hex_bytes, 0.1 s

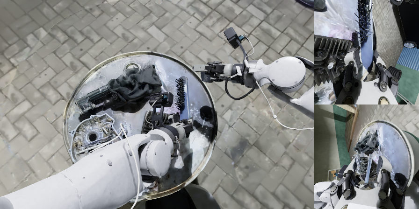R 134 596 299, -80 50 33, 57 81 14, 59. L 89 651 145, 48 71 51, 84 -54 -4, 34. Camera 765, -1 96 29, 100 1 0

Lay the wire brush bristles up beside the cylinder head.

8278187F67917EC7B980075F8088728BD7E988BFFF
